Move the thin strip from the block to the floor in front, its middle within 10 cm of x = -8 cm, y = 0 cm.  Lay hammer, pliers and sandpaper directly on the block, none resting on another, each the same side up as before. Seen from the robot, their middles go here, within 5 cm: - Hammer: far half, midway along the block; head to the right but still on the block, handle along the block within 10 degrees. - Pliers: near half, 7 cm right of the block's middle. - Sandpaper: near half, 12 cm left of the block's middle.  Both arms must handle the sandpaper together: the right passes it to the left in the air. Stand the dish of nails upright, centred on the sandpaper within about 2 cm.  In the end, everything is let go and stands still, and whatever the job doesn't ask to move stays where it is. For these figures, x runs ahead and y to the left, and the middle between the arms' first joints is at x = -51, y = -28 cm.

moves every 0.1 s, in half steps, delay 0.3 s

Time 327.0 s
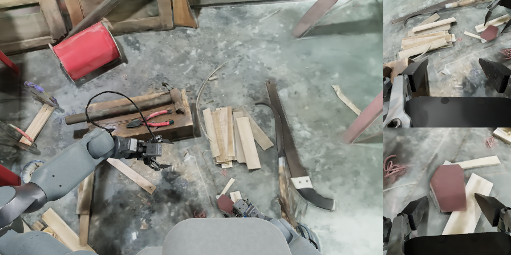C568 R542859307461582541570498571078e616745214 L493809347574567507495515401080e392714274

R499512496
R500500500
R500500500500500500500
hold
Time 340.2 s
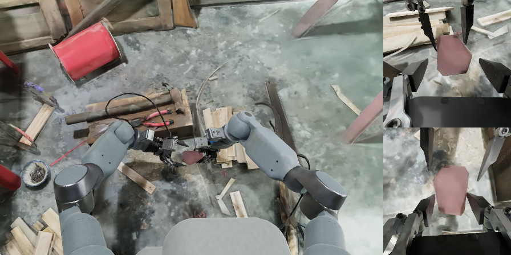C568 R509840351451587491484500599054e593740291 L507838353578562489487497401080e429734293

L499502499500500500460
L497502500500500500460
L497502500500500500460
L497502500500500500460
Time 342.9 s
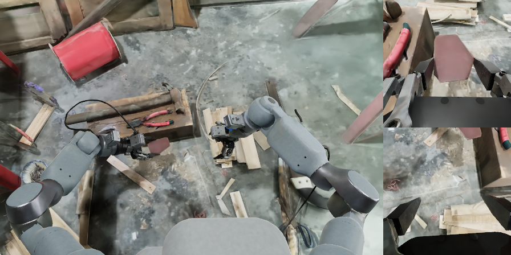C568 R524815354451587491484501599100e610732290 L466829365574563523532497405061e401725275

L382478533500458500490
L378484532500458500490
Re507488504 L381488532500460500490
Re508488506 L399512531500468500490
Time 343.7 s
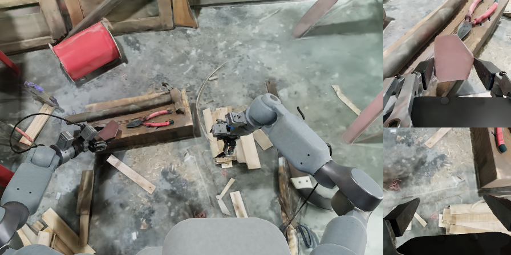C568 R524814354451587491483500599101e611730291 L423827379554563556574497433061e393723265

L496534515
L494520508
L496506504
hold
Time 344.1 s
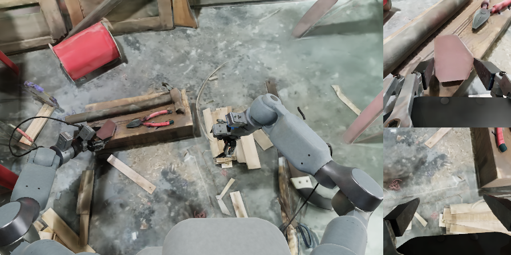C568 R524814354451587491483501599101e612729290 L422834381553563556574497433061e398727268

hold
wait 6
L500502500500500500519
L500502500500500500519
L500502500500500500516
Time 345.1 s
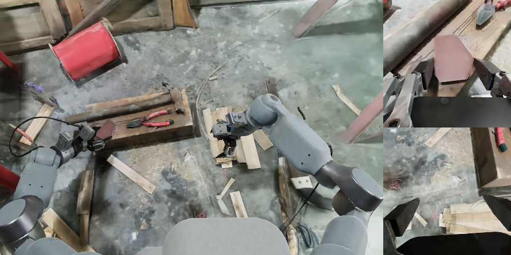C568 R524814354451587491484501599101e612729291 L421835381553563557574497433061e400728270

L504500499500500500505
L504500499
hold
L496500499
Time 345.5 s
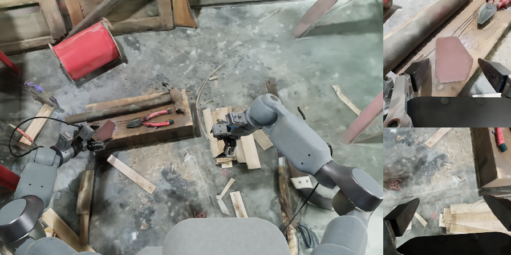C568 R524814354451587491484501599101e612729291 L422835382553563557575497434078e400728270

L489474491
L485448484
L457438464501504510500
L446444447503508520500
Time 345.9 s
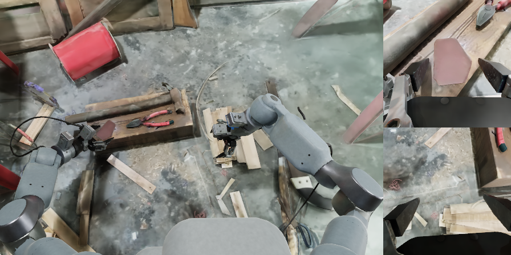C568 R524814354451587491484501599101e612729291 L420832380552564557575497434078e395724266

L422484431501512533490
L418522424501516538490
L416538422502516540486
L408540422501514541491
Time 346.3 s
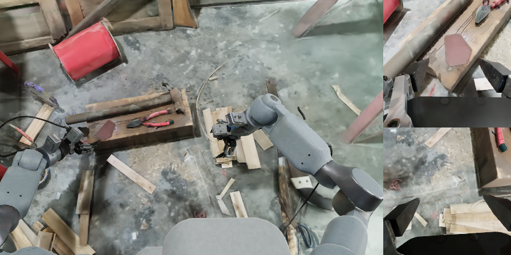C568 R524814354451587491484501599101e612729291 L407824372545570555572509431076e387715259

L405538422501514541488
L407538423501514541492
L405538422501514541488e489488466
L405538422501514541492e492492469
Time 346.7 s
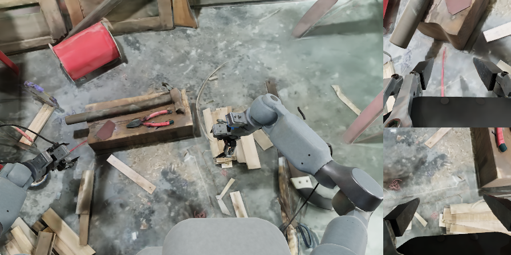C568 R524814354451587491484501599101e612729291 L385834354525582552555532423059e381708251

L402538425502512540488
L401538423502512542491
L407538423501512538489
L418534429499510534493
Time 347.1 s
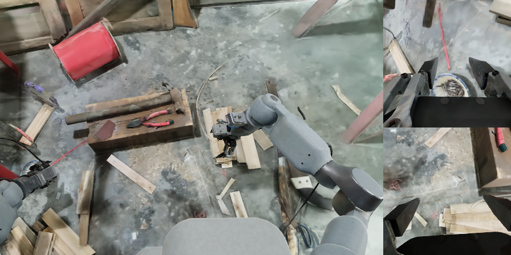C568 R524814354451587491484501599101e612729291 L368841341507585552537546420047e380706247

L439524451500506525494
L465520467500506517500
L487510487501504507500
L497506494
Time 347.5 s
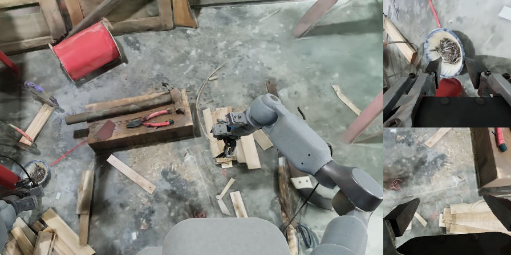C568 R524814354451587491484501599101e612729291 L350847328490584553519554418037e380706245

L504502501
L507502502
L507502502
L507502502
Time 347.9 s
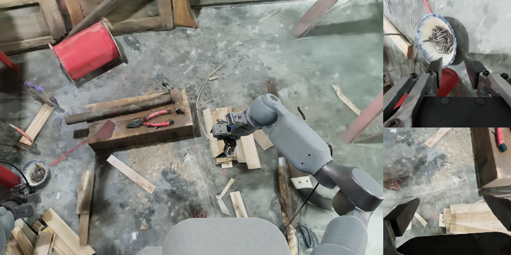C568 R524814354451587491484501599101e612729291 L348848326487584553516554418035e380707244

L506502503
L504502501
hold
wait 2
L514508506
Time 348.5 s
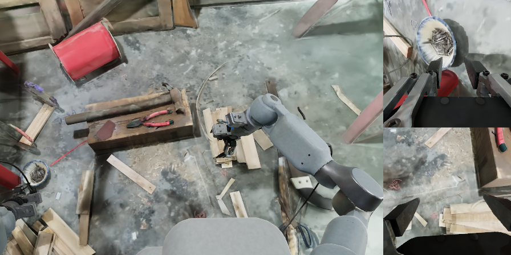C568 R524814354451587491484501599101e612729291 L349849326488584553516555418035e380708244

L527518510499500499500
L524532522
L505536528
L490530527
L484524521
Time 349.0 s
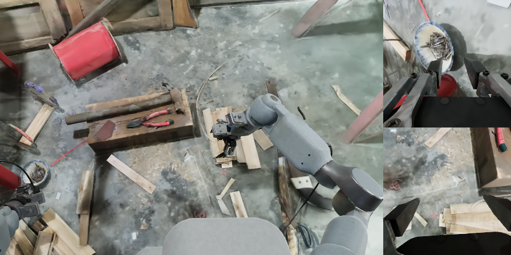C568 R524814354451587491484501599101e612729291 L353854329489584553516554417035e382712246

L487512513500498503466
L494504506500498500466
L494498503500500500477
hold
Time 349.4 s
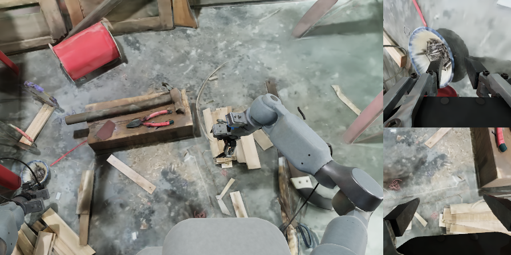C568 R524814354451587491484501599101e612729291 L352858332489584553517554417015e385718249

hold
hold
L499474501
L499448501
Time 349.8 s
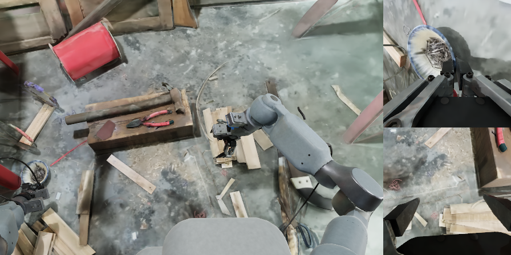C568 R524814354451587491484501599101e612729291 L352857332489584553516554417006e384715248

L497436503
L500444503
L508470503
L506488503
hold
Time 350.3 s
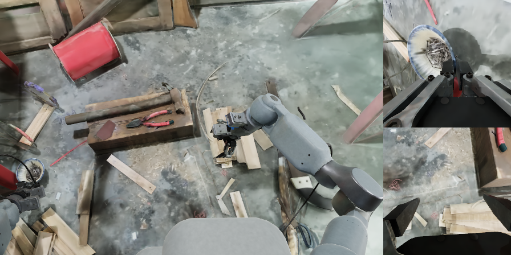C568 R524814354451587491484501599101e612729291 L351848332488584552516554417006e381710247

L496496501
L494496500
L496496501
L496496501
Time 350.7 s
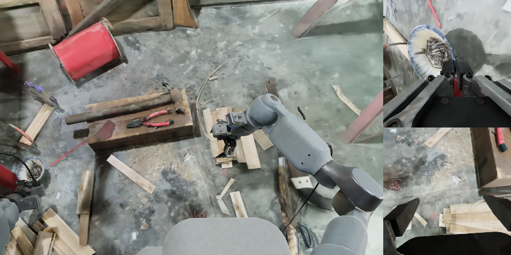C568 R524814354451587491484501599101e612729291 L352847332489584553516554417006e380707246

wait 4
L504474501
L508448503
L543432525
L584432544
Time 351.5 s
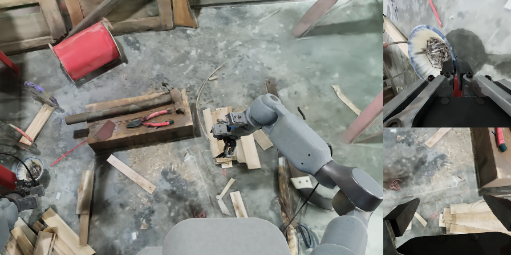C568 R524814354451587491484501599101e612729291 L352845332489584552516554417006e379704245

L626444564
L632456567
L632466567
L630472569
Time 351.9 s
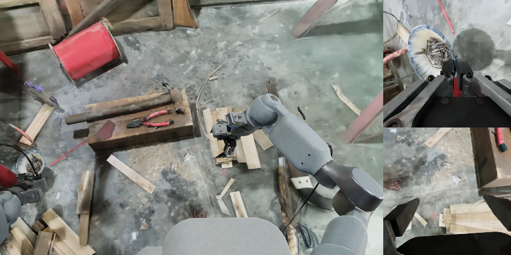C568 R524814354451587491484501599101e612729291 L365832339487585552517553417006e377696244

L636476569
L635474567
L630474569
L629474570e524558533
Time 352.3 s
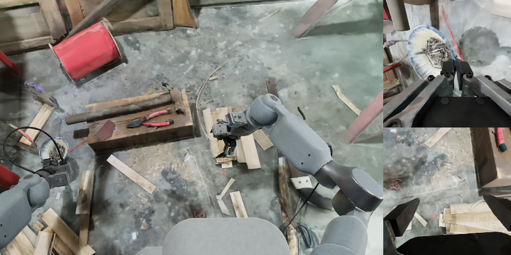C568 R524814354451587491484501599101e612729291 L386827349487585552517553417006e378699246

L629478570e532564539
L628480571
L599504560
L573518558
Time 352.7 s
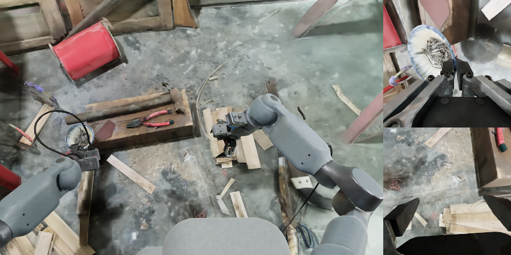C568 R524814354451587491484501599101e612729291 L412823363488585552517553417006e383709254

L526536530
L505538517
L496536507
L503534503
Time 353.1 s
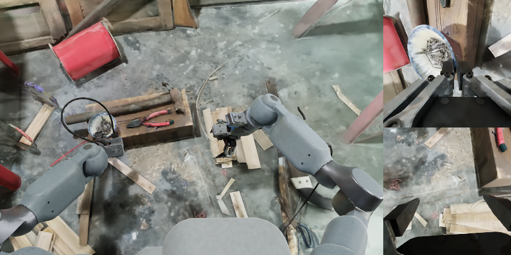C568 R524814354451587491484501599101e612729291 L424827372489584553517554417006e389718261

L504524499
L506510500
L504502501
L507502502
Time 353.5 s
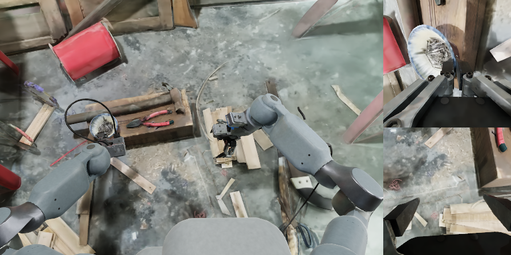C568 R524814354451587491484501599101e612729291 L424832373488584552517554417006e391720263

L507502502
L507500502
L506500500
hold
hold
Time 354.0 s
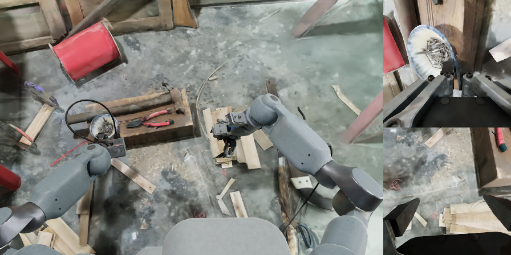C568 R524814354451587491484501599101e612729291 L424832373488584553517554417006e391721263

L503500500500500500530
L501500501500500500530
L500502500500500500524
L499502499500500500507
hold
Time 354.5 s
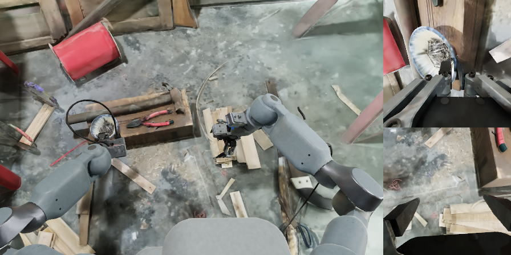C568 R524814354451587491484501599101e612729291 L424832373489584553516554418030e391721263

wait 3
L502482487
L505462473
L506440461500500500521
L512430452500500500521
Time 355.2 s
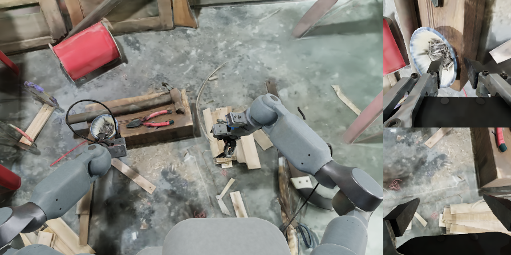C568 R524814354451587491484501599101e612729291 L425831372489584553516554418034e390719262

L515426449500500500540
L518426449499502499536
L515440461499502499540
L512456472501500499525e489494455
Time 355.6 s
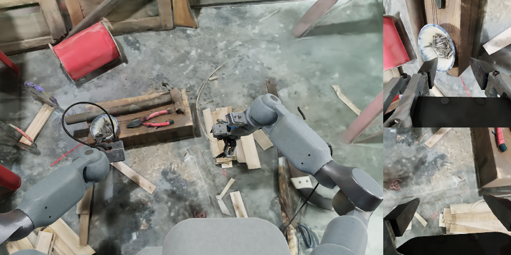C568 R524814354451587491484501599101e612729291 L425818364487584553516554418061e385713256

L506480483500498500513e498510466
L503496489
L501498499e499494504
Le494480514
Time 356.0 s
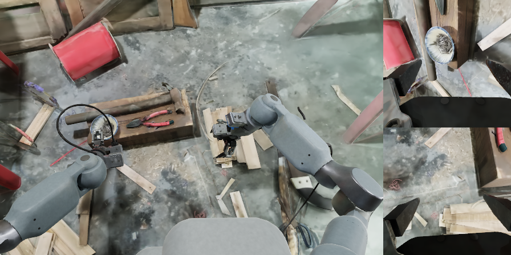C568 R524814354451587491484501599101e612729291 L427810358489584553516554417101e382710249

Le491470520
Le490470521
L499496501e490470521
Le490470521
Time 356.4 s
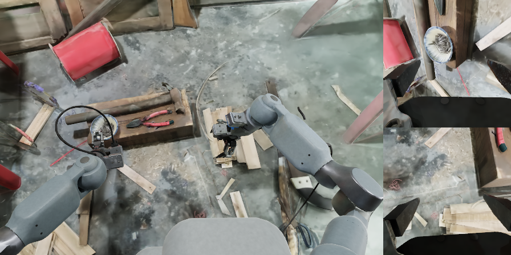C568 R524814354451587491484501599101e612729291 L427810357489584553516554417101e382713246

Le490470521
Le490470521
Le490470521
Le490470521
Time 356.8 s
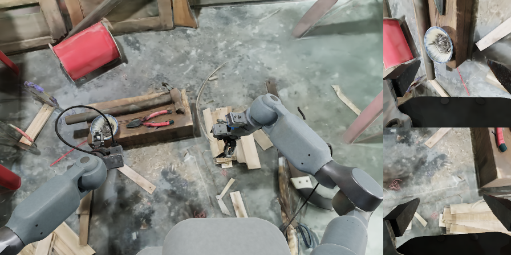C568 R524814354451587491484501599101e612729291 L427809358489584553516554418101e383713246

L480506511501498501490e507520487
L459512523501498501490e509522486
L427526537503498500473
L403530546506498500478
L387536550506496500464
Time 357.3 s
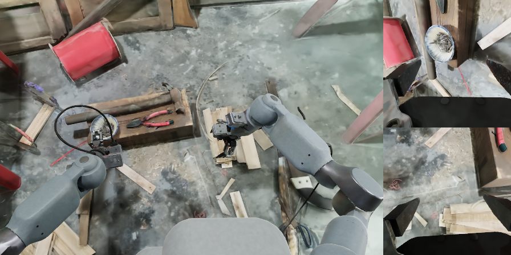C568 R524814354451587491484501599101e612729291 L423811361489584554516555418091e383715245

L385538553504496499475
L382536559506494500462
L379532562506494500474
L389530555506496500467
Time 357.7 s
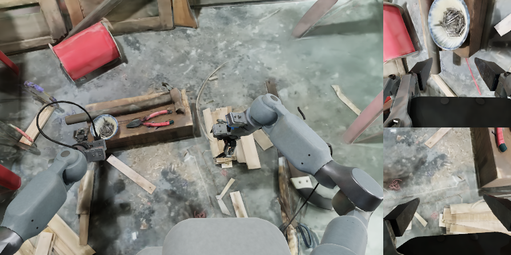C568 R524814354451587491484501599101e612729291 L403818370490582557517557420051e385717247

L393528551504496501478
L416530545504496501481
L438530543503496500491
L460540542503498500490
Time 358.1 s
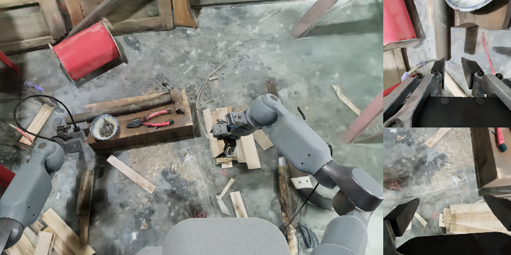C568 R524814354451587491484501599101e612729291 L383824381489580559518560422013e389722253

L471544545501498501495
L482542536
L488534534
L488516520
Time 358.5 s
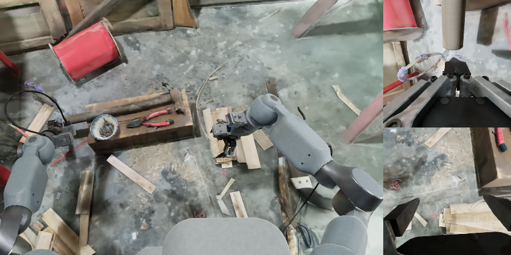C568 R524814354451587491484501599101e612729291 L377832389488579560519561423000e396727262

L493504507
L494498503
L497498503
hold
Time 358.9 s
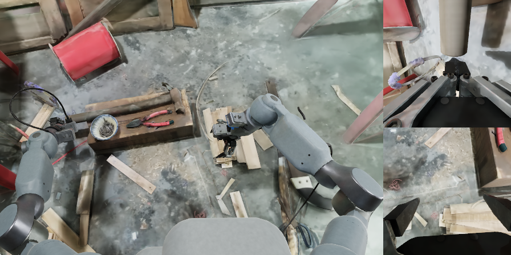C568 R524814354451587491484501599101e612729291 L376836392488579560519561423000e400730268

L501498504
hold
hold
hold
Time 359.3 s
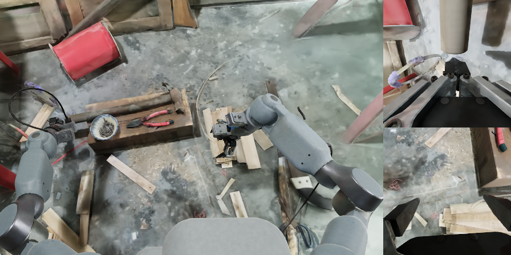C568 R524814354451587491484501599101e612729291 L375836393488579560519561423000e400730268

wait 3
L507500502
L514500503
L520500503500500497500
L521502502
L520504500
L527504502
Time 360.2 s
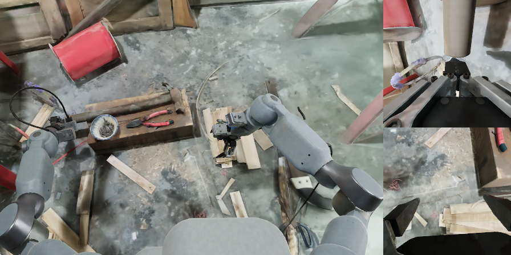C568 R524814354451587491484501599101e612729291 L377835394488579560519562424000e400730268

L531504503
L537504506500504497500
L532504505
L528506503
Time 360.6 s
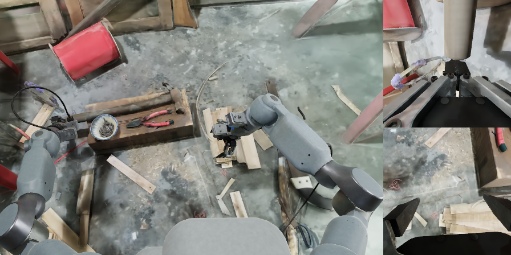C568 R524814354451587491484501599101e612729291 L378835394487579560520562424000e401730268

L523506500
L520506500
L520506500
L520506500
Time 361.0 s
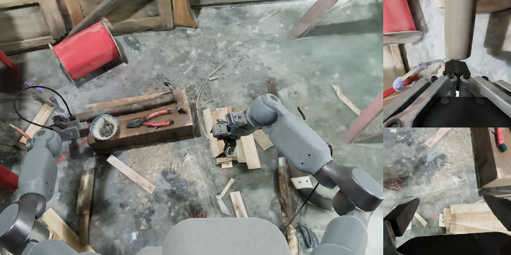C568 R524814354451587491484501599101e612729291 L380835395487579560519562424000e401730268

L520506500
L520506500
L524506502
L530506502
L527506502
L521504502
L514504500
L514504500
L514504500
L514504500
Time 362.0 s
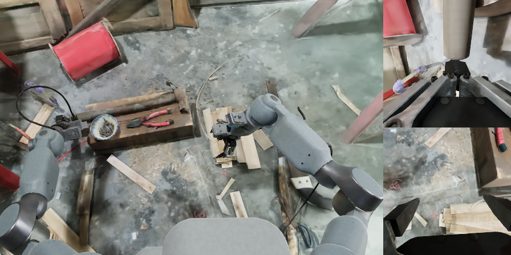C568 R524814354451587491484501599101e612729291 L382835395488579560519562424000e401731268

L514504500
L514502500
L493500493500502497514
L469498485500502497507
L468472464500500500539
L474446444500496503534
L490426438500498503540
L508422439500502500540
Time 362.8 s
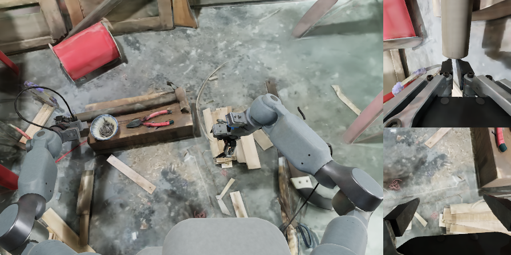C568 R524814354451587491484501599101e612729291 L381834392491579561519561423015e398728264

L508436451500502500540
L501454463500500503540
L499478482500500503530
L492490494501500501517
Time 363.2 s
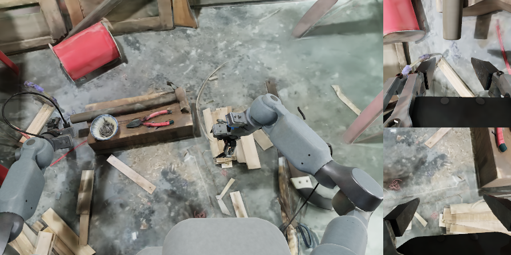C568 R524814354451587491484501599101e612729291 L381820381490579561519561423072e388721252

L484494498501498501506
L483494497
L482494498
L480494500
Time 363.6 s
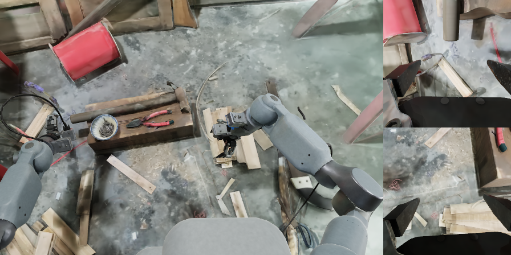C568 R524814354451587491484501599101e612729291 L383818378491579561519561423101e385717249

L486496500
L492498500
L496498499
hold
